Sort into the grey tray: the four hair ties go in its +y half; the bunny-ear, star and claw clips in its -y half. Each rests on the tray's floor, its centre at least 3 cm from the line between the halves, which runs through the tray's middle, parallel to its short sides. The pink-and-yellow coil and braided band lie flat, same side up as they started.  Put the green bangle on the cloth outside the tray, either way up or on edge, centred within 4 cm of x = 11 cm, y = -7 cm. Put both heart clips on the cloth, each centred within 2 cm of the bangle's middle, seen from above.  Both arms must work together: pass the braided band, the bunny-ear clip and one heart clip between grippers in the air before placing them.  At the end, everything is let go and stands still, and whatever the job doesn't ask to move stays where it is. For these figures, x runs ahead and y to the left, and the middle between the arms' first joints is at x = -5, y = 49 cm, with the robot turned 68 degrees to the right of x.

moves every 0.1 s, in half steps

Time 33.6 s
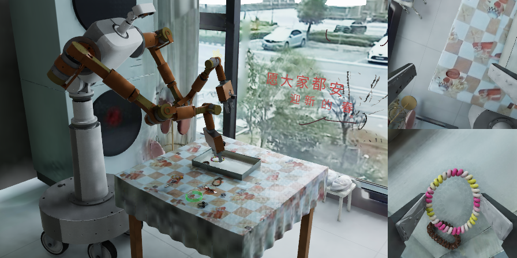C520 R533716718523597509532501405056e460636649 L552676798527596489466499406084e487673829

R500522500
R498520501
R498518501
R500514500
R501510502
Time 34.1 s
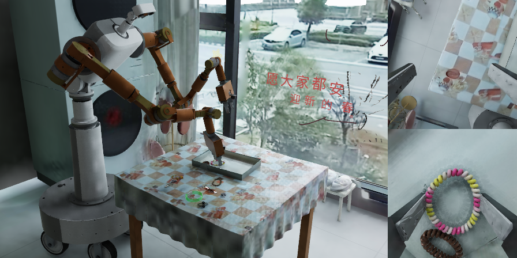C520 R533721718523597509532501405056e459637651 L552676798527596489466499406084e487673829

R501508502
R500506500
R500502500500502500516
R498500501500502500516
hold
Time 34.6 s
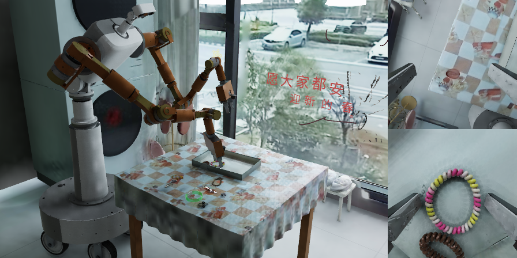C520 R533722718523597508531501405071e459637651 L552676798527596489466499406084e487673829

Re506492500
Re506492500
hold
R500490500
R502480499
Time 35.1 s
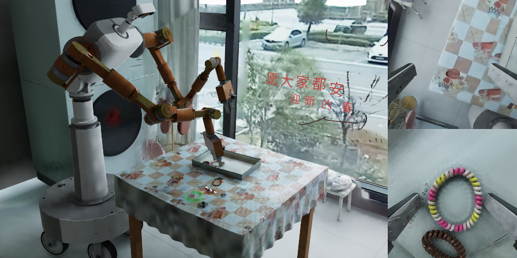C520 R533721719523597509531501405071e460636650 L552676798527596489466499406084e487673829

R502476499
R500474500
R500474500
R500474500
R500474500
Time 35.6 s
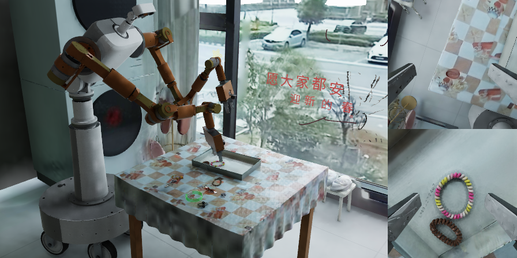C520 R533714719523597509531501405071e461635648 L552676798527596489466499406084e487673829

R502474499
R502474499500498500495
R500474500500500500495
R500486500500500500495
R500498500500500500495
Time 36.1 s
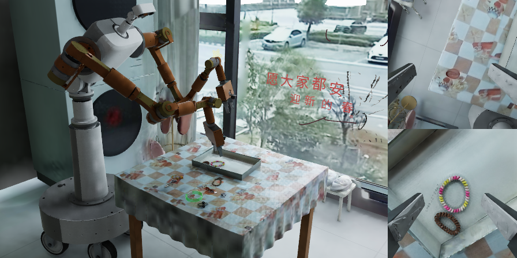C520 R533708719523597509532501405064e462634647 L552676798527596489466499406084e487673829

R500500500500500500495
R500500500500500500495
R500500500500500500495
R500500500500500500495
R500500500500500500495
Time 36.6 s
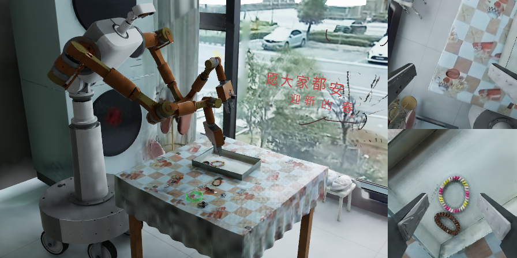C520 R533708719523597509532501405052e462634647 L552676798527596489466499406084e487673829

R500500500500500500495
R500500500500500500495
R500500500500500500495
R500500500500500500495
R500500500500500500495
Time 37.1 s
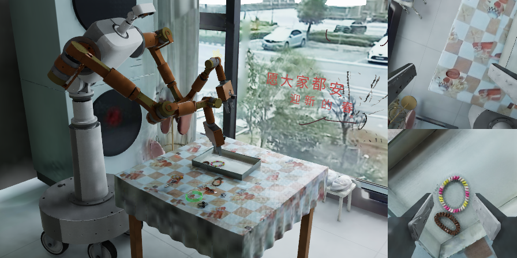C520 R533708719523597509532501405043e462634647 L552676798527596489466499406084e487673829

R501500502500500500495
R500500500500500500495
R500500500500500500495
R500502500500500500495
R500500500500500500495
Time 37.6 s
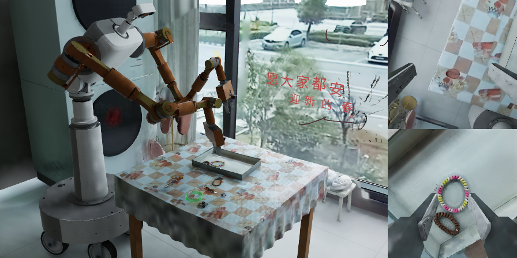C520 R533708719523597509531501405031e462634647 L552676798527596489466499406084e487673829

hold
hold
hold
R506500492499498498500e501502491
R524498470499494490500e504504463
R541498441498490477500e506508426
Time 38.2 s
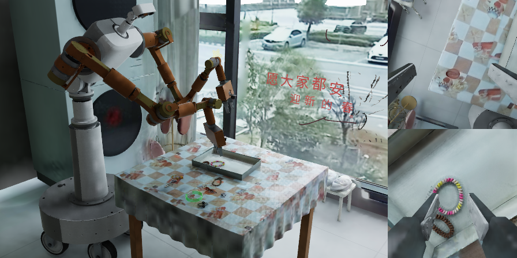C520 R535708716526596509533500406030e463634644 L552676798527596489466499406084e487673829

R547498416498486471500e504512391
R536498398498480469500e499506365
R512502390496474470500e489498343
R475512386497468473500e478488330
R430520385499464479500e464476320
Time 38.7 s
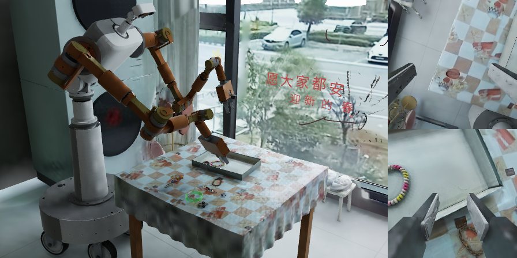C520 R538708688551584518555485417030e459634602 L552676798527596489466499406084e487673829

R385528386499464490500e449464321
R348530393502464499500e439454333
R320526400505466507500e428444345
R307516411507472513500e425440365
R313504426509478514500e427440388
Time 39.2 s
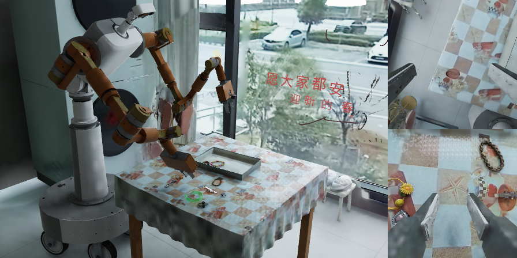C520 R492714663539584537578491438030e443621562 L552676798527596489466499406084e487673829

R333494442510484516500e435446413
R373488460507490514500e449458440
R428490477505496507500e469476466
R476498492e489490487
R496500499
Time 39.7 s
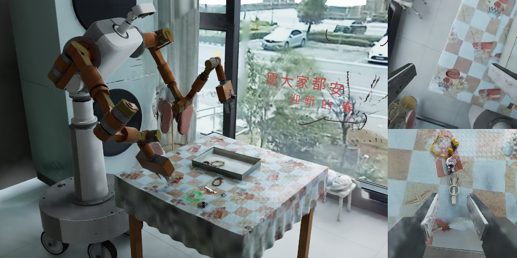C520 R469712656530585544582501443030e433613549 L552676798527596489466499406084e487673829

hold
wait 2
R502508499
R504518499
R502520499
R501520502
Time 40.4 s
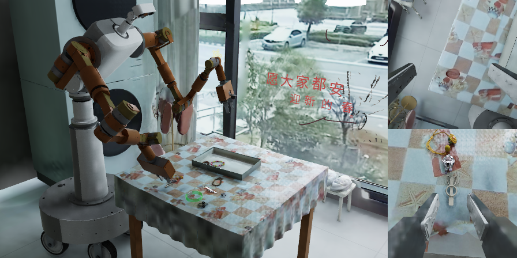C520 R470715656530585544582501442030e434614550 L552676798527596489466499406084e487673829

R501520502
R500520500
R500520500
R500518500
R500514500e508500506
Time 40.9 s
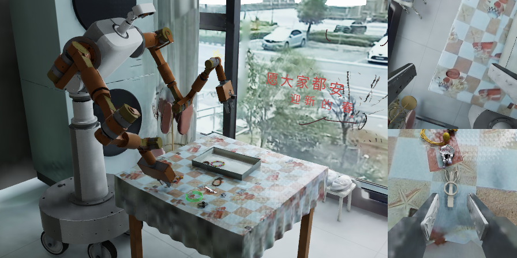C520 R470720656530585544582501442030e434617551 L552676798527596489466499406084e487673829

R500510500e508500506
R501508502
R500508500
R500506500
R500504500
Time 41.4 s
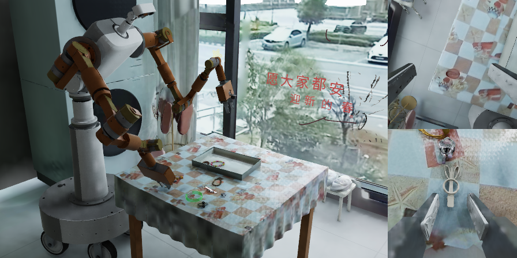C520 R470722656530585544582501443030e434618552 L552676798527596489466499406084e487673829

R500504500500500500495
R500502500500500500495
R500500500500498500495
R498500501500498500495
R500500500500500500495
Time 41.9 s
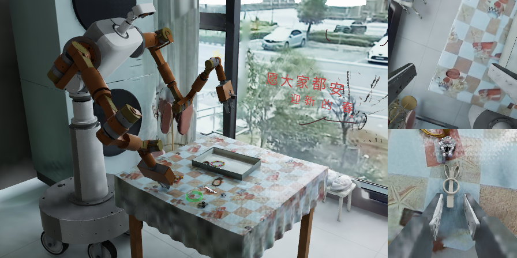C520 R470723656530585544582500443019e435618552 L552676798527596489466499406084e487673829

R500500500500500500495
R500500500500500500495
R500500500500500500495
R500500500500500500495
R500500500500500500495
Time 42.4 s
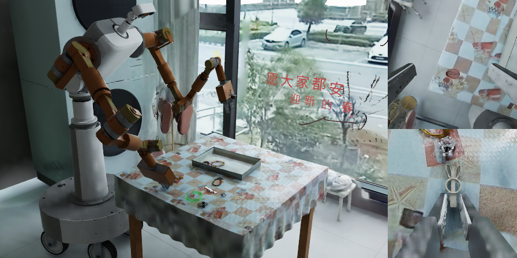C520 R470723656530585544582500443012e435618552 L552676798527596489466499406084e487673829

R500500500500500500495
R500500500500500500495
R500500500500500500495
R500490500500500500507
R500482500
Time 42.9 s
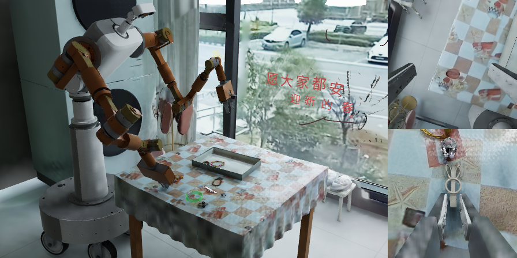C520 R470722656530585544583500444012e435617552 L552676798527596489466499406084e487673829

R501476502
R500476500
R500476500
R502476499
R502474499
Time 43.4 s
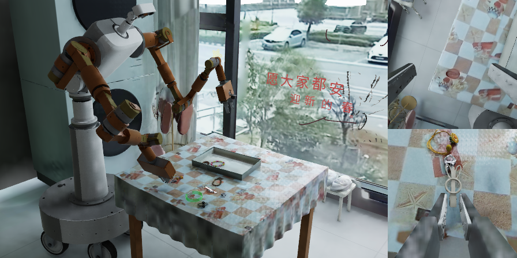C520 R470715657530584544583500444012e435613551 L552676798527596489466499406084e487673829

R500474500
R500476500
R502476499
R500476500
R500476500
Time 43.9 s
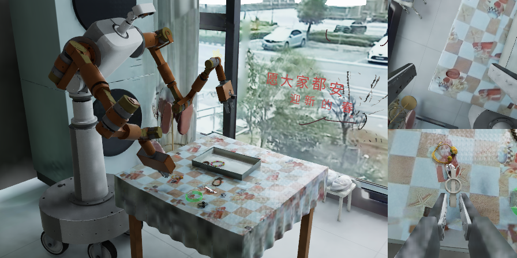C520 R470708657530584544583500444012e436610549 L552676798527596489466499406084e487673829

R499486498e508484499
Re509490501
hold
hold
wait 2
L502500489500504500500e501500497
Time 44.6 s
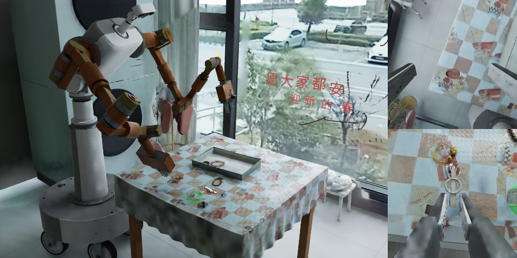C520 R470707656530585544582501443012e436608549 L552676798527596489465499406084e487672828

L506502456497516499500e507498489
L507502411494530496500e512496481
L504502367494544494500e519492470
L493504331494556494500e526488461
L475504303491564493500e530484453
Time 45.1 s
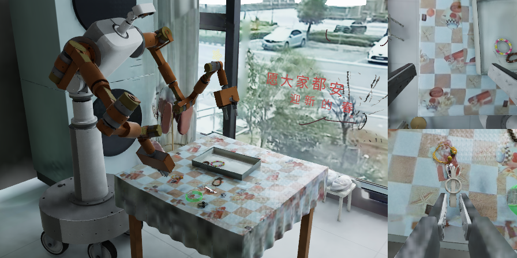C520 R470707656530585544582501443012e436608549 L552677764524594474431497427084e492670821

L452504286487570494500e530480447
L428508277487574494500e532476442
L401512278487574494500e534472439
L377516291488574496500e534468435
L363524311489572498500e532466434
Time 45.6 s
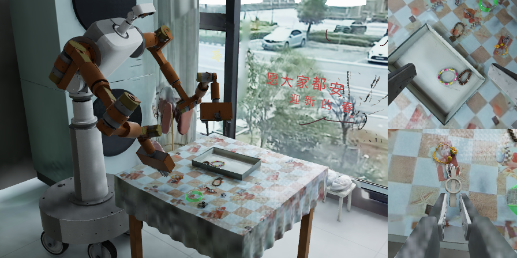C520 R470707656530585544582501443012e436608549 L526681705501588453401496491084e501663805

L355532335491566499500e530464434
L354538363491560499500e526462436
L365544389494552500500e523462439
L381550415496544499500e520460442
L398548434496538499500e516464448
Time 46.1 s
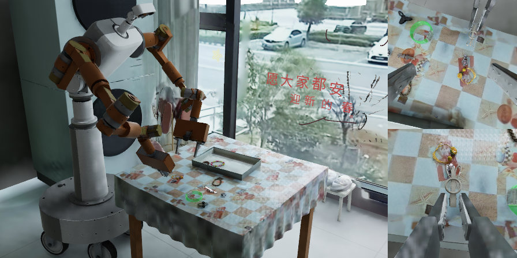C520 R470707656530585544582501443012e436608549 L492691674478585452408498538084e507654790

L419548450497532499500e513466453
L442544461497524499500e511468460
L458536472499516498500e508476468
L474526481499510498500e505482477
L486514490499506498500e502490489
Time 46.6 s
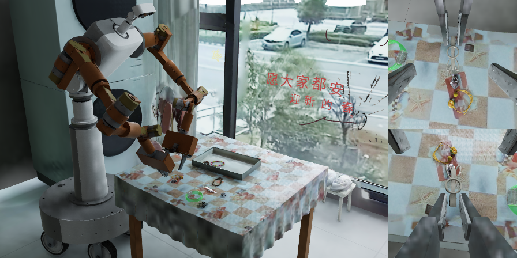C520 R470707656530585544582501443012e436608549 L476703665469585456418500557084e509646780

L495504498e501496496
L500500500
hold
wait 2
L497504497500500500495
L495508493500500500495
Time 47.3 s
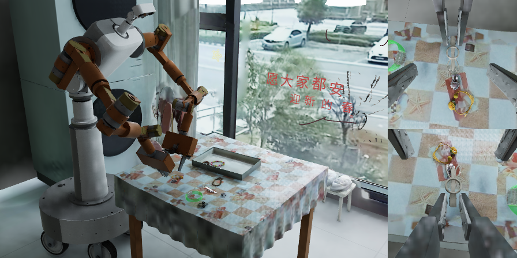C520 R470707656530585544582501443012e436608549 L476704664470585457418500557080e509646779

L496510495500500500495
L494510496500500500495
L495506498500500500495
L497504497500500500495
L496506495500500500495
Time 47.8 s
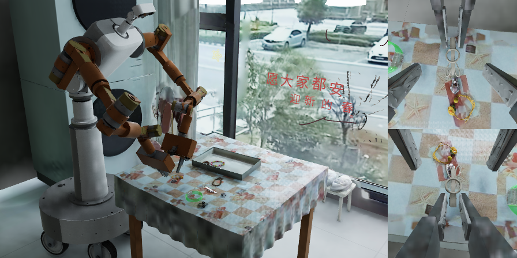C520 R470707656530585544582501443012e436608549 L475705663470585456418500557070e508646778

L496506495500502500495
L497506497500502500495
L497504497500500500495
L497504497500500500495
L497504497500500500495
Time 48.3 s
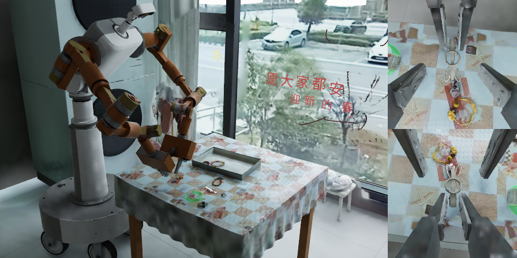C520 R470707656530585544582501443012e436608549 L474707662469585457418500558059e507646777

L499502498500500500495
L499502498498500501495
L497504497498500501495
L497504499500500500495
L499504498502500499495
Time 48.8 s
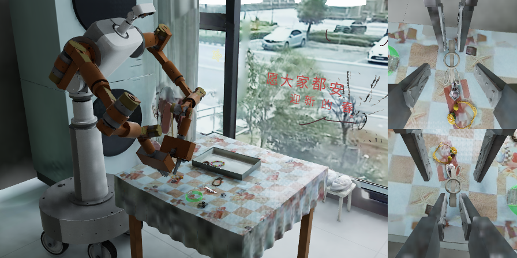C520 R470707656530585544582501443012e436608549 L473707661469584456418500558049e506647777

L499504496500500500495
L499502496500500500495
L499502498
L497502497
hold
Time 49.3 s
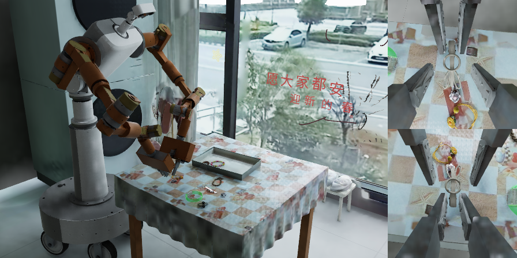C520 R470707656530585544582501443012e436608549 L473708661469585457418500558042e505647776

hold
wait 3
L500500500500500500495
L500500500500500500495
L500500500500500500495
L500500500500500500495
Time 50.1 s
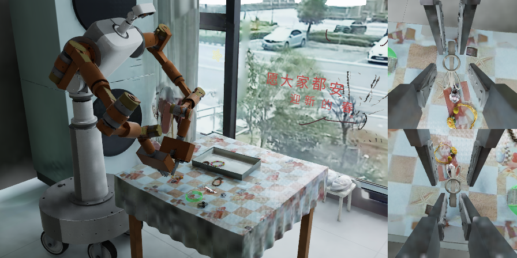C520 R470707656530585544582501443012e436608549 L473708661469585457418500558034e505647776

L500500500500500500495
L502500499500500500495
L500500500500500500495
L500500500500500500495
L500500500500500500495
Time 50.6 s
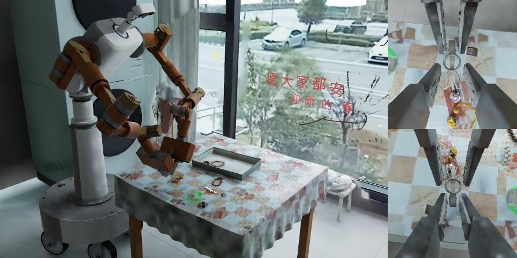C520 R470707656530585544582501443012e436608549 L473709661469585457418500558023e505647776

L500500500500500500495
L500500500500500500495
L500500500500500500495
L500500500500500500495
L500500500500500500495
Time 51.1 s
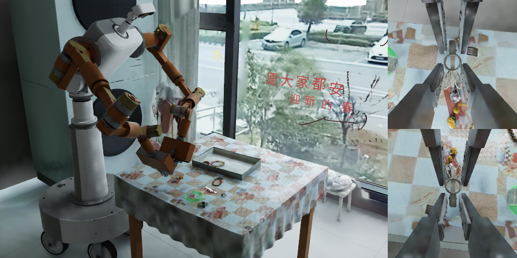C520 R470707656530585544582501443012e436608549 L473709661469585457418500558018e505647776

L500500500500500500495
L500500500500500500507
hold
hold
hold
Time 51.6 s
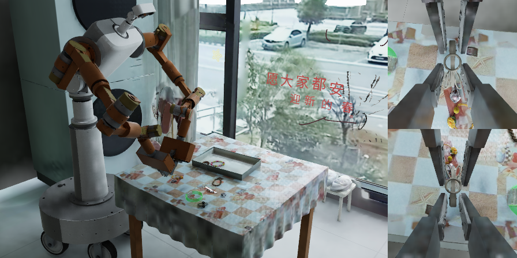C520 R470707656530585544582501443012e436608549 L473709661469585457418500558018e505647776

R500500500500500500518
R502500499500500500518
hold
hold
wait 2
R494494496
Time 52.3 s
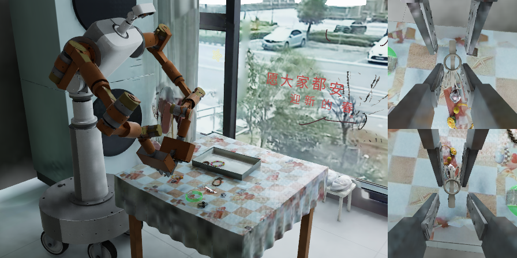C520 R470707656530585544582500443029e436607549 L473709661469585457418500558018e505647776

R492486488
R490482484
R490482482
R490482482500500500530
R490480484500500500530
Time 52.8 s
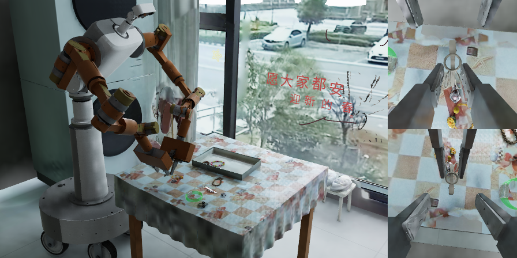C520 R467702652530585544582501443054e433603545 L473709661469585457418500558018e505647776

R495488491500500500510
Re506490500
Re507492502
hold
hold
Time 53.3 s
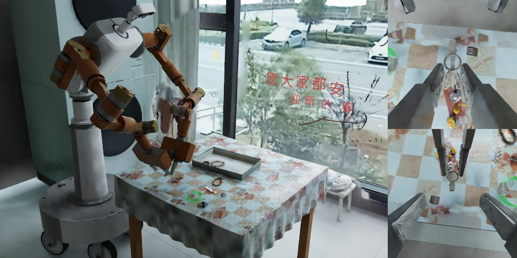C520 R467701651530585544582501443060e433601544 L473709661469585457418500558018e505647776

hold
L525500506500494500500e507504513
L597504521499480503500e521510541
L682506548499464503500e537516576
L753510585503450501500e547516604
L784508625503442501500e547512621
